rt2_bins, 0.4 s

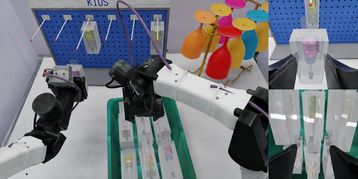R 265 -1 155, 35 3 -94, 12 -99 2, 58. L 370 227 237, 99 -5 12, -5 -100 -1, 48. Camera -122 -4 751, 65 5 -76, 2 -100 -4

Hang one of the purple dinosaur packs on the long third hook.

0 128 128 128 128 128 128 90 129 128 127 128 127 128 157
